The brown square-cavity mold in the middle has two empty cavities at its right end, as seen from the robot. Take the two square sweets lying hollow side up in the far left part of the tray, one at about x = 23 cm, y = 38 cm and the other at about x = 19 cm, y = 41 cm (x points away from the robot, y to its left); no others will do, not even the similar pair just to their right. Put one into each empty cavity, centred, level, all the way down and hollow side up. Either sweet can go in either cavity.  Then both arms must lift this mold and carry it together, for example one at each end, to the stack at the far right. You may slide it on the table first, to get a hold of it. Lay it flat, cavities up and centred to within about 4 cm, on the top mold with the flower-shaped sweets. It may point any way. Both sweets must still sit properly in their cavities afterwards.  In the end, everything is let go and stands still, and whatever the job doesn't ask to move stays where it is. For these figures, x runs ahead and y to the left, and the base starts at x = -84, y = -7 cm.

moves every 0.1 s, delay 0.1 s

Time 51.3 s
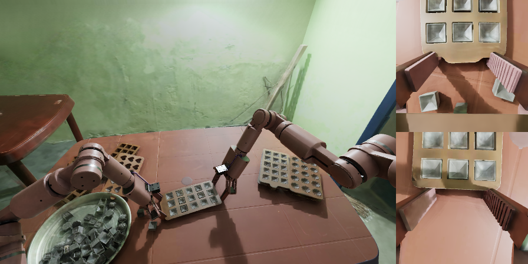C535 R515653365463592486465500594069e581575323 L467653349541590513531500405070e384607307 E500536

R498500499 L502501501
R498499500 L502498500
R498496500 L501496500
R499491499 L501491501
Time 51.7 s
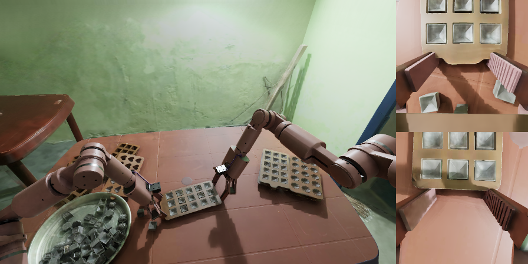C535 R515653365463592486466501594069e581575323 L468653349541590513531500405070e385606308 E500536

R499488500 L501487501
R499483501 L501483501
R499479500 L501479500
R498479501 L502478501
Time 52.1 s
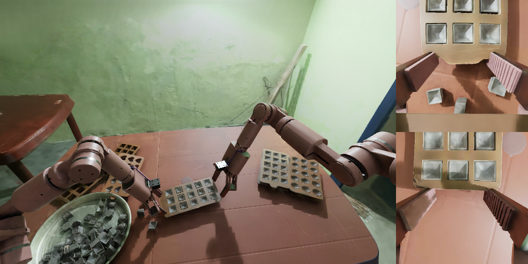C535 R515647365463592486466501594069e581574324 L468647349540591513531500405070e386604310 E500536

R499480501 L502479501
R499484500 L502484501
R498488500 L502488501
R499493500 L501492500
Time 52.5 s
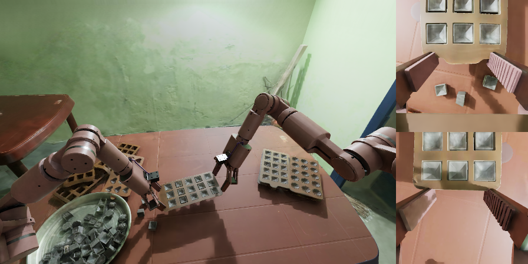C535 R515640366463592486467501594069e581571325 L468640349540591513531500405070e388601313 E500536

R499496500 L501495501
R499498500 L501498501
hold
hold
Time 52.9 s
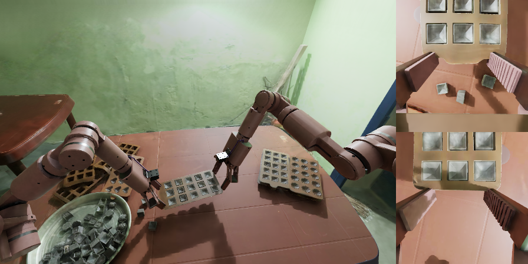C535 R515638366463592486467501594069e582571325 L468638349540591513532500405070e388600314 E500536

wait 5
B502499494
B504497488
B506496484
B507495481
B508494480
B508494480
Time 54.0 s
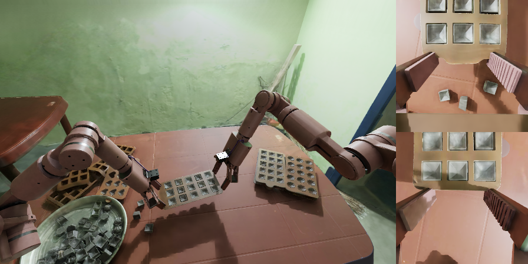C535 R515638366463592486467501594069e582571325 L468638349540591513532500405070e388600314 E500536

B508493479
B508493479
B508493479
B508494479
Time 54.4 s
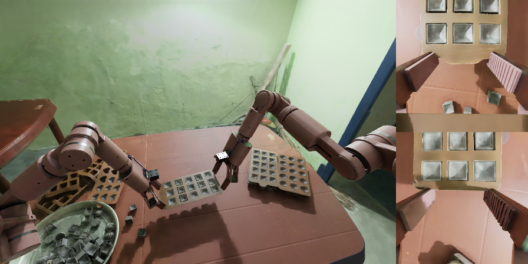C535 R515638366463592486467501594069e581571325 L468638349540591513532500405070e388600314 E500536

B508494479
B508494479
B508494480
B508493480
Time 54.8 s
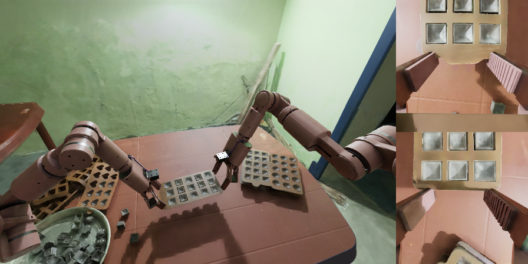C535 R515638366463592486467501594069e581571325 L468638349540591513532500405070e388600314 E500536

B508494480
B508493479
B509494479
B508493479
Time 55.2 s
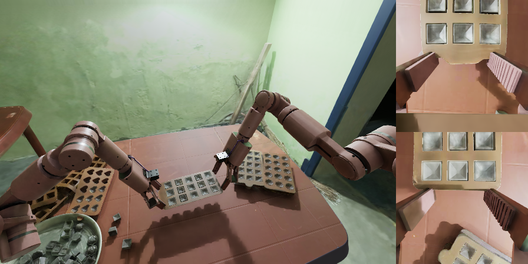C535 R515638366463592486467501594069e581571325 L468638349540591513532500405070e388600314 E500536

B508494479
B508494480
B508494480
B508494480
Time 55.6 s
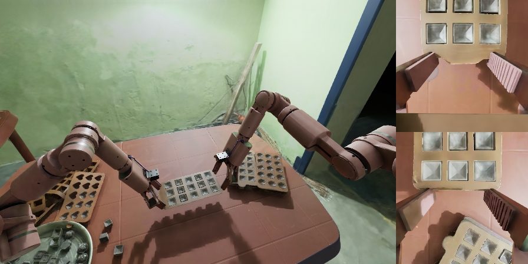C535 R515638366463592486467501594069e582571325 L468638349540591513532500405070e388600314 E500536

B508493479
B509493479
B509493479
B509494479
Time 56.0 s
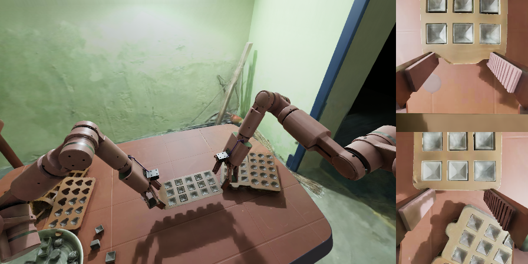C535 R515638366463592486467501594069e581571325 L468638349540591513532500405070e388600314 E500536

B508494479
B508494479
B508494479
B508494479
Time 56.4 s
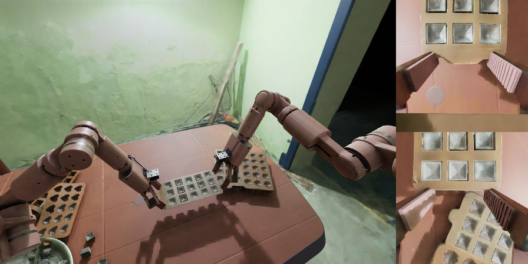C535 R515638366463592486467501594069e581571325 L468638349540591513532500405070e388600314 E500536

B508494480
B508494480
B509494480
B509494479
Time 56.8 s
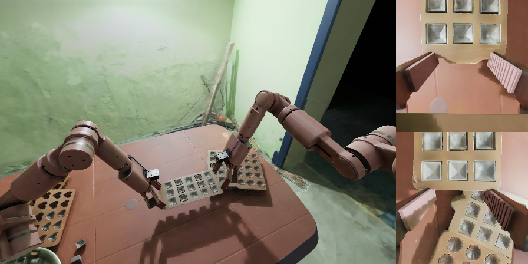C535 R515638366463592486467501594069e582571325 L468638349540591513532500405070e388600314 E500536

B509493479
B508493479
B508493479
B508494480
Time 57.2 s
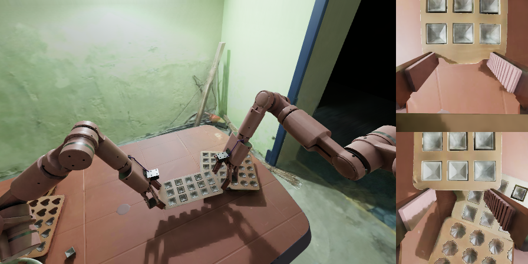C535 R515638366463592486467501594069e581571325 L468638349540591513532500405070e388600314 E500536

B509494480
B509494480
B509494479
B509494479
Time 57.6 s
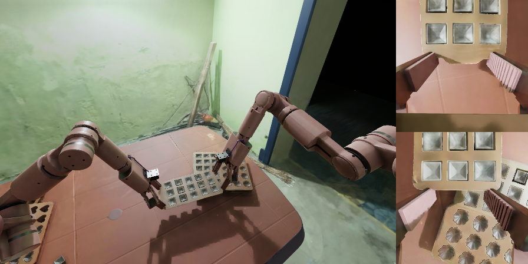C535 R515638366463592486467501594069e581571325 L468638349540591513532500405070e388600314 E500536

B508494479
B508494479
B508494480
B509494479
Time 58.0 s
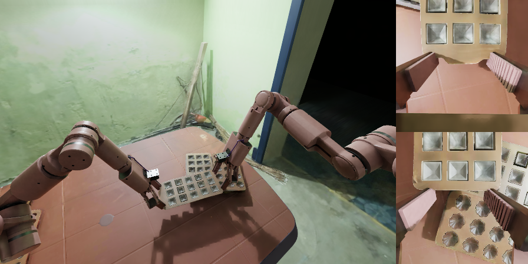C535 R515638366463592486467501594069e581571325 L468638349540591513532500405070e388600314 E500536

B509494479
B509494479
B509494479
B509494480
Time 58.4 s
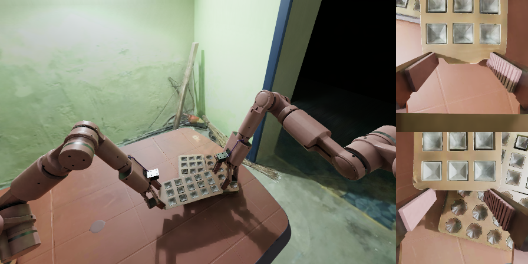C535 R515638366463592486467501594069e581571325 L468638349540591513532500405070e388600314 E500536

B508494480
B508494480
B508494479
B509494479
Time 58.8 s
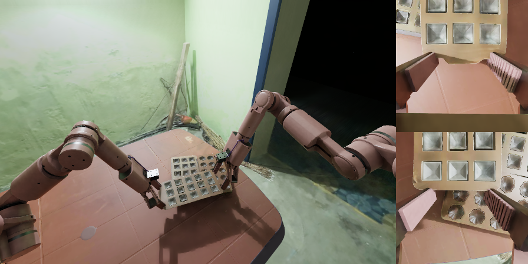C535 R515638366463592486467501594069e582571325 L468638349540591513532500405070e388600314 E500536

B509494479
B509494480
B509494480
B509494480
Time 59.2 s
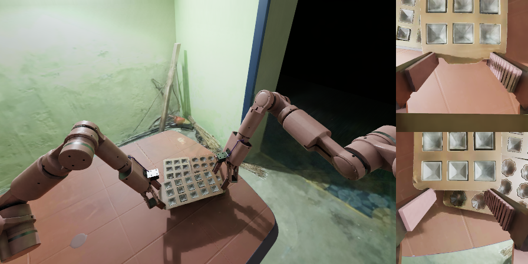C535 R515638366463592486467501594069e581571325 L468638349540591513532500405070e388600314 E500536

B507495485
B504497490
B502498495
hold
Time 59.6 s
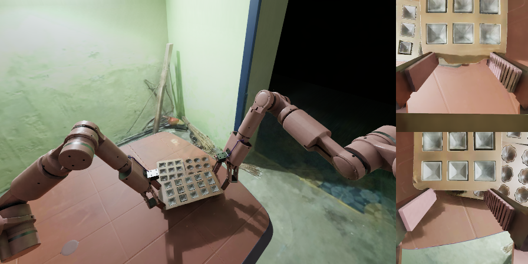C535 R515638366463592486467501594069e581570325 L468638349540591513532500405070e388600314 E500536

hold
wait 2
R500500501500500500500 L501499502501502500500
R501499503 L502499505501503500500
R502499505501501501500 L503500509500504500500
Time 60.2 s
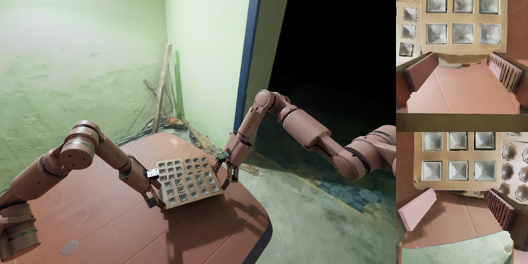C535 R515638366464592486468502595069e582570325 L468638350540591513530500405070e388599314 E500536

R503500506501502501500 L503500512500504500500
R504500507500504500500 L504499515501505500500
R505500509500504500500 L505499517501505499500
R506500511500505500500 L506499521500506499500
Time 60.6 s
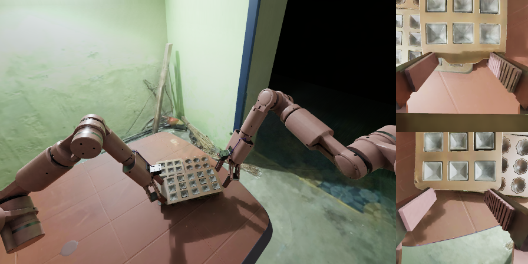C535 R517638369463592488472501596069e583570325 L469638355541591510525500403070e389595317 E500536

R507500511501506501500 L506499524500507500500
R508499514501507501500 L507499528500508500500
R509500515500508500500 L508499529500509500500
R508500514500508500500 L509497529501508500500
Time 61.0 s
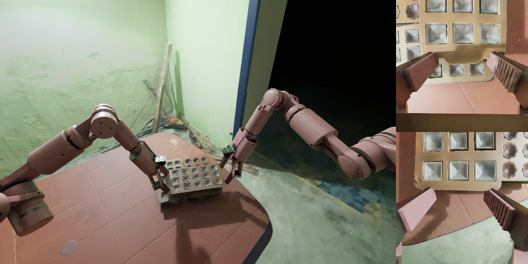C535 R521638374462592492483501599069e586571326 L471639366542591505513499401070e393588322 E500536

R507500513500507500500 L507499527501508500500
R505502508500506500500 L506500520500507499500
R503502504501506500500 L506499515500506499500
R503508506500503500500 L504506511500504500500
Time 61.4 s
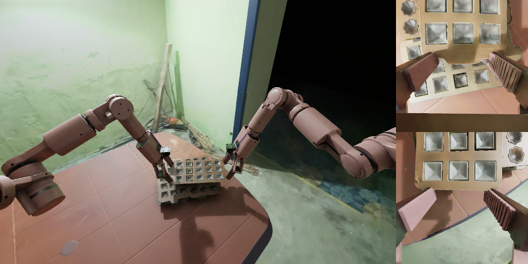C535 R523638378461592497494501600069e587571326 L474639376543590501502500400070e399578326 E500536

R503512509 L505510510
R501511505 L503511505
R499510501 L502510501
R499507500 L501508500
